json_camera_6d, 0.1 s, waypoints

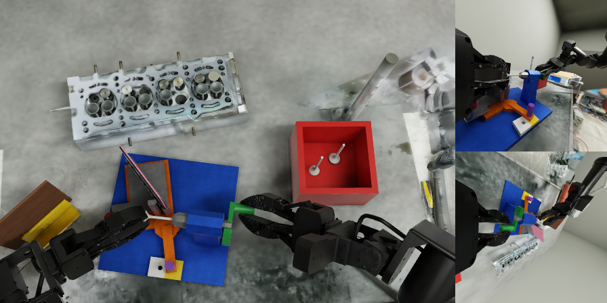R 38 106 874, -80 -19 57, 12 -98 -17, 19. L -160 122 870, 84 -44 32, -3 54 84, 22. Camera 993, 0 -32 -95
{"right": {"position": [0.038, 0.106, 0.874], "rotation": [-0.592, 0.066, -0.803, 0.119, -0.979, -0.168], "gripper": 0.019}, "left": {"position": [-0.160, 0.122, 0.870], "rotation": [0.545, 0.713, -0.441, -0.029, 0.542, 0.840], "gripper": 0.022}}

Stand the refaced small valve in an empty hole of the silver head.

{"right": {"position": [0.037, 0.106, 0.875], "rotation": [-0.583, 0.065, -0.810, 0.117, -0.980, -0.163], "gripper": 0.000}, "left": {"position": [-0.185, 0.113, 0.873], "rotation": [0.541, 0.719, -0.437, -0.037, 0.539, 0.841], "gripper": 0.000}}
